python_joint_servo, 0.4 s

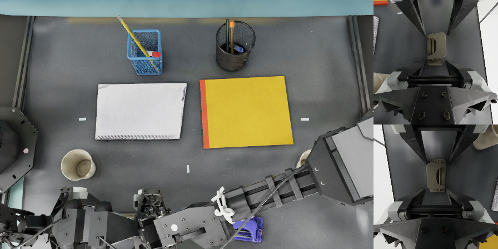R joints 19 42 -22 -8 49 23, -174 108 32, -1 37 -93, 100 1 -1, 64. L joints -52 7 60 99 32 -144, -168 198 14, 0 -66 -75, -100 0 0, 64. Camera -160 -8 785, 28 3 -96, 1 -100 -2
right.servo_j([0.339, 0.738, -0.377, -0.147, 0.849, 0.397])
right.gripper.move(0.064)
left.servo_j([-0.912, 0.119, 1.048, 1.721, 0.565, -2.515])
left.gripper.move(0.064)

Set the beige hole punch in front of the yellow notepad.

right.servo_j([0.335, 0.770, -0.385, -0.145, 0.850, 0.400])
right.gripper.move(0.065)
left.servo_j([-0.900, 0.125, 1.037, 1.724, 0.564, -2.521])
left.gripper.move(0.065)
